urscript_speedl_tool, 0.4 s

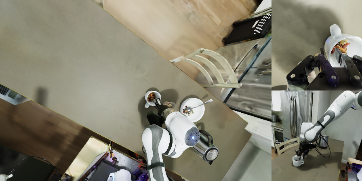R 263 714 -192, -6 99 11, -41 -13 90, 33. Camera 771, 19 97 -14, 98 -19 0

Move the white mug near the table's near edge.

speedl(in_tool([0.000, 0.000, 0.000, 0.00, 0.00, 0.00]), a=5)
rq_move(254)
